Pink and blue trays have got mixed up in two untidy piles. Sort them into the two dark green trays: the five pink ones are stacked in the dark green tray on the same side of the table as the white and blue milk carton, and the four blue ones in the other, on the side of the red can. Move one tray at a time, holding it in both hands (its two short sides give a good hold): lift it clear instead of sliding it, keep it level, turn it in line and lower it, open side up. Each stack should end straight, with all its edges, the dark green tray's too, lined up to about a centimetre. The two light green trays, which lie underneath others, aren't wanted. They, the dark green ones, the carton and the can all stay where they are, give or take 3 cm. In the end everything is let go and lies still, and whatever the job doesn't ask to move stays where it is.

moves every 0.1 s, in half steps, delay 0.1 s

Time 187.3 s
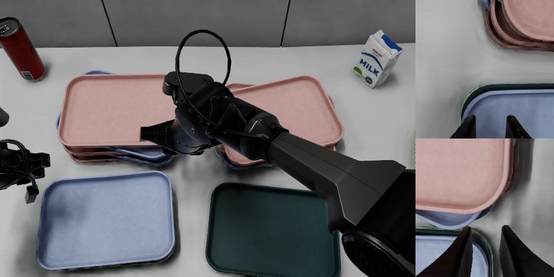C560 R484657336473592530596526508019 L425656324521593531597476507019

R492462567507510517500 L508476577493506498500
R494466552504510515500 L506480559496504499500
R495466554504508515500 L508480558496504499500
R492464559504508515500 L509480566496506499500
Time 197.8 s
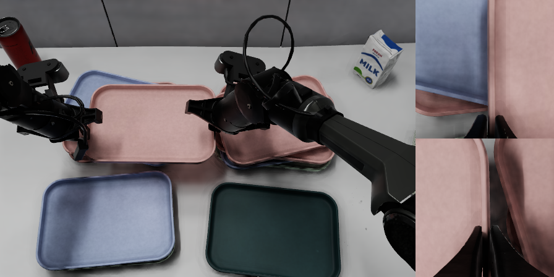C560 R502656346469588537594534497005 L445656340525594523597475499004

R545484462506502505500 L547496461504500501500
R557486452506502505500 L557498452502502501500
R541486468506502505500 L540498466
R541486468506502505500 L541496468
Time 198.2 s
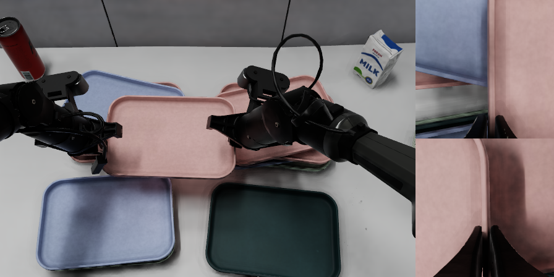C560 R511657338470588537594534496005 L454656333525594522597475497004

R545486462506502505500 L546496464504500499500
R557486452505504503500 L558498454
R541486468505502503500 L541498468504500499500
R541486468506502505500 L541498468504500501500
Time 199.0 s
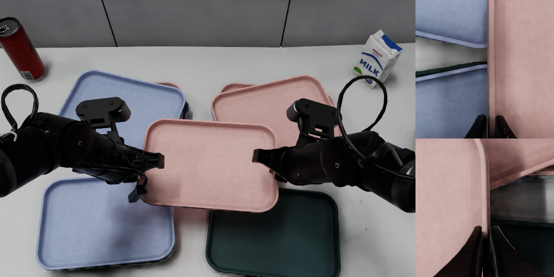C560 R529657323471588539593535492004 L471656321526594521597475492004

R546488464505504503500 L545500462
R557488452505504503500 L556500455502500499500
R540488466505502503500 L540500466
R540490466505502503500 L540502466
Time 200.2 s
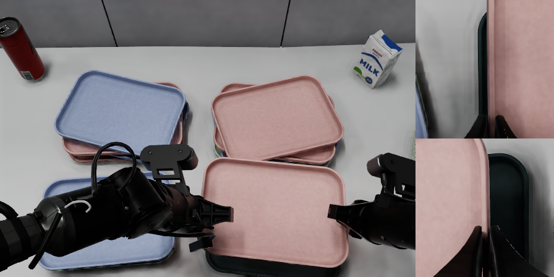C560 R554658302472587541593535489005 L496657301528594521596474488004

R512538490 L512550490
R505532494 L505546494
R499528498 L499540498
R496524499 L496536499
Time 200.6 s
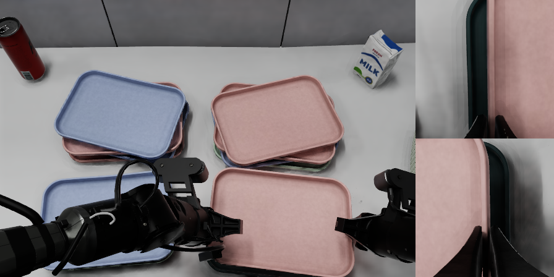C560 R557664300472586542593535489005 L499663300528593522596474487004

R494522500 L494534500
R492518502 L493532498
R494516502 L491530498497496503500
R494516502 L491528498497496503500
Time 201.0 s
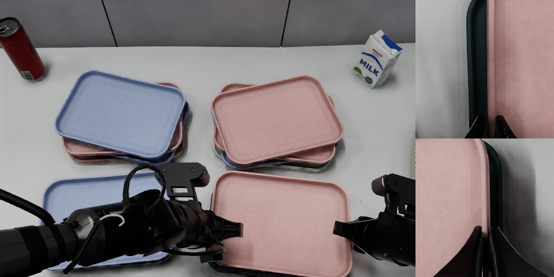C560 R557667300473586543593535489005 L499667300528593523596474487004

R494516500 L491528498
R492512502 L491524498
R492506502 L491518498
R492500502 L491512498
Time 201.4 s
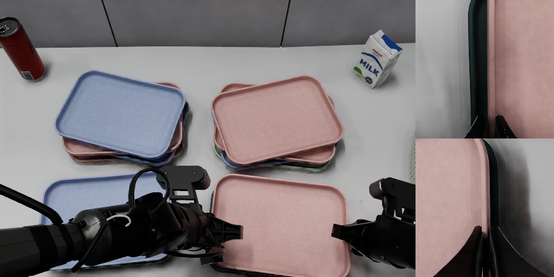C560 R557670299473586542593535488005 L499669300528594522596475487004

R493498504 L491510498
R495498504 L491510498
R495498504 L491510498
R494498502 L491510498
R492498502 L491510498
R492498502 L491508498
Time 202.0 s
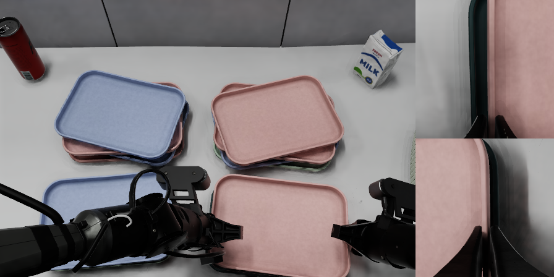C560 R557670299473586543593535488005 L499670300528593522596474487004

R492498502 L491508498
R492498502 L491506498
R492498502 L493506496
R492498502 L493506496
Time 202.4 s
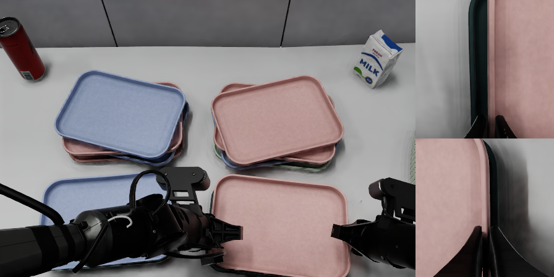C560 R557670299473586543593535489005 L499670300528593522596474487004

R494496502 L493506498
R494496502 L491506498
R494496502 L491506498
R492496502 L493506498
R492496502 L493506498
R492496502 L493506498
R494498502 L493506498
R494496502 L493506498
R494496502 L493506498
R492496502 L493506498
R492496502 L493506498
R492496502 L493504498
R494496502 L495504497
R490508501 L490516495499498502500
R484520503499496504500 L486526494499496502500
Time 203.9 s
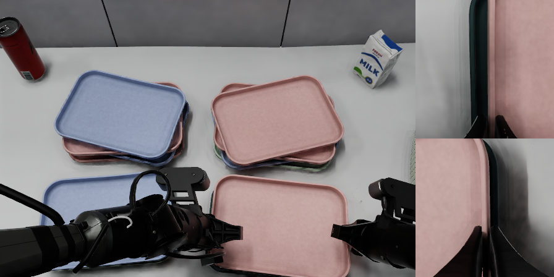C560 R557670299473586543593535489005 L499670299528593522596474488004

R484526501 L486532494
R485526500 L489532497
R489520499 L491526498
R489516499 L494520500
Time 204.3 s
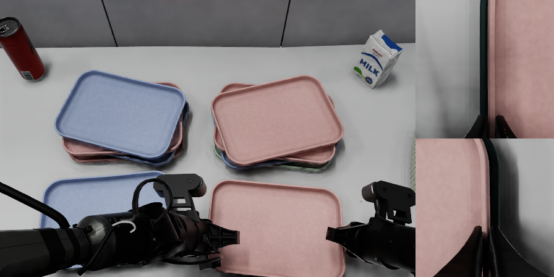C560 R556675300472586542593535490005 L498674299528593523596474490004

R491508498499500504515 L494512500499500502515
R491502498499500504515 L494508500499500502515
R491502498499500504510 L496504499501502502509
R493502496 L503494503
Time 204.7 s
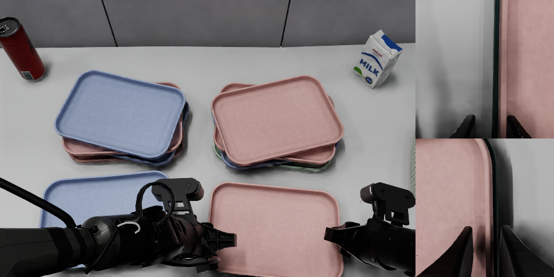C560 R556676300472586543593535489018 L497678298525594521597476492018

R493502496 L505492503
R493502496 L503492503
R493480496 L503470503
R494458495 L503448503
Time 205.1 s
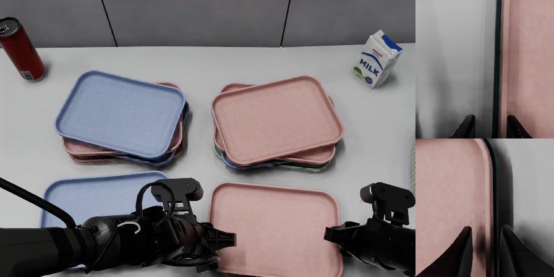C560 R556676300472586543593535489018 L497678298525594522597476493018

R496440509498498501500 L506428515
R499432525 L512414528503504495500
R502446551497494497500 L518426549504500493500
R505460567497490497500 L520440563504496493500
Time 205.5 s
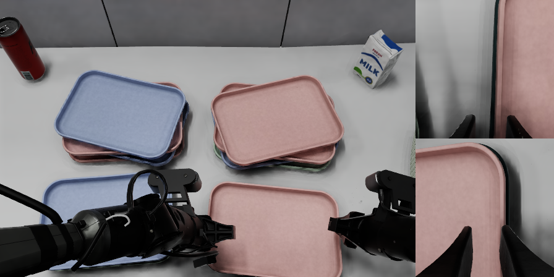C560 R556667303472586542593536490018 L496671300523595521597477494018

R506472579496488495500 L520450571504494493500
R507480581496486493500 L520458571502494493500
R507484583495484491500 L519464567500492494500
R509484583495484491500 L519464565500492494500
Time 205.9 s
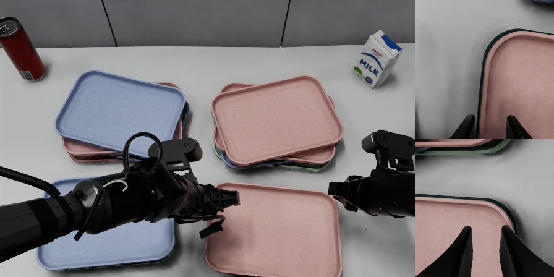C560 R556662316471587540594533497018 L498665311524594522597475501018

R507488560494488493500 L516468549501496496500
R507488560496488493500 L515468552503496495500
R507488567495486491500 L516466556503494495500
R506484579495484489500 L518464563502490493500
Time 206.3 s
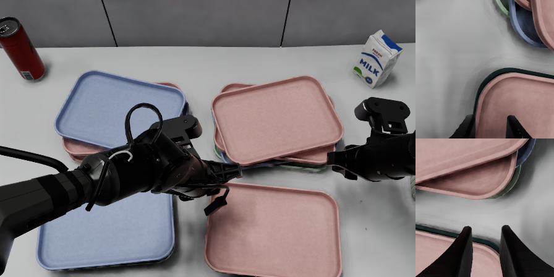C560 R557659328472589536596529505018 L499663319524595522596474508018

R505488559496488493500 L516468547502494493500
R504488557496486493505 L514466550502492493505
R504486563495484491505 L514464556502490493505
R504482580497482488500 L517460568502488493500
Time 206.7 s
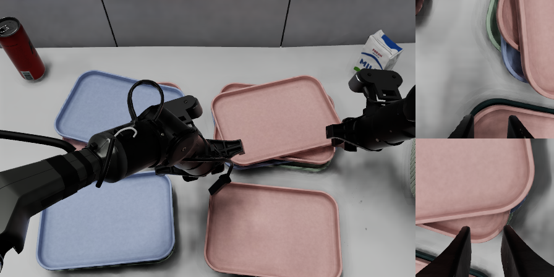C560 R558657339473590533596525512021 L500661327524594523595473514021

R504488557497488490500 L514466550502494493500
R503488555498490492500 L513464552502494493500
R503486562496490493500 L515464558502494493500
R503482570498488492500 L516460564503494495500
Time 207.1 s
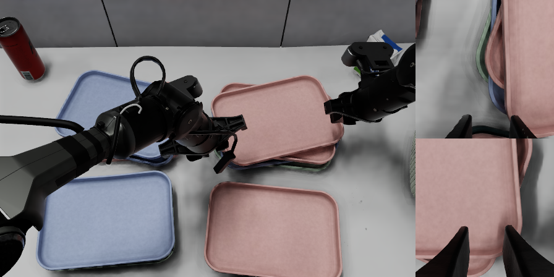C560 R559655350475592530596520519023 L502659336524594523593471521023

R503486553498490494500 L514464550503496495500
R504494543497494497500 L511470545
R503500539 L510476541
R504502536 L512478540505502494500
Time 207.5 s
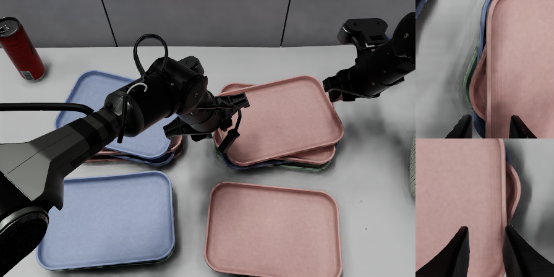C560 R559653360476593528595518524023 L503657344523594524592471526023

R503502524498498499500 L510476528505504496500
R501508512 L509484518505506496500
R502514506 L507490510505506496500
R501518504 L507494509505506496500
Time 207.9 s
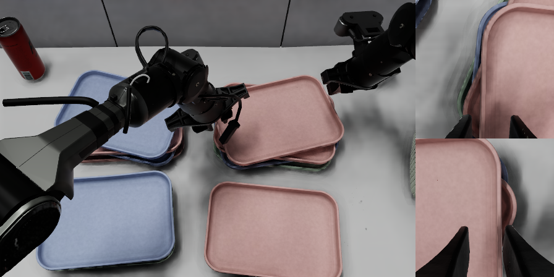C560 R559654363475593527595518525023 L503658348523594523591471528023

R502518506 L509494508507506496500
R502520506 L509496510507506496500
R502522506 L512498511507506496500
R502520506 L510494512507506496500
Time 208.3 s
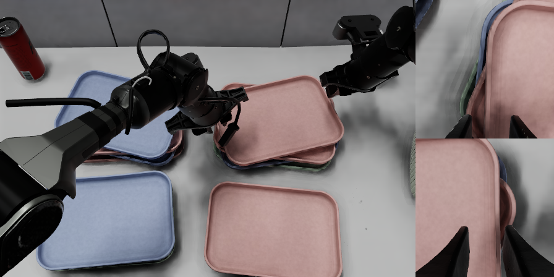C560 R559656364476593526595518525023 L503660348523595523591471528023

R502514506 L509488510507506496500
R501506504 L509482508507506496500
R501504504 L510480507507508496500
R501502504 L509478508507508496500
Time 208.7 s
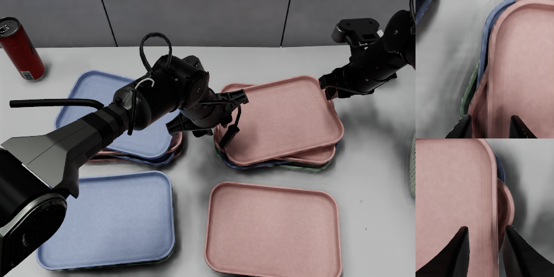C560 R559658364476593526595518525023 L503662348523595523591471528023

R501502504 L509478508507506496500
R501502504 L509478508507506496500
R501502504 L510478507507506496500
R501502504 L509478508507506496500
R501502502 L509478508507506496500
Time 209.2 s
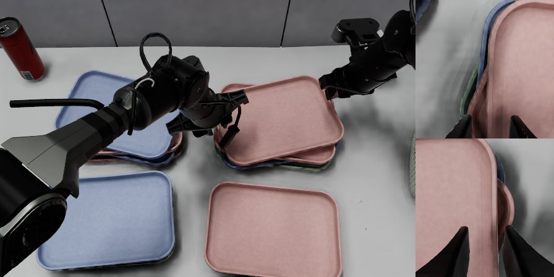C560 R560658364476593526595517525023 L503662348523595523592471528023

L509478510507506496500
L509478508507506496500
L509478508507506496500
L509478508509506495500
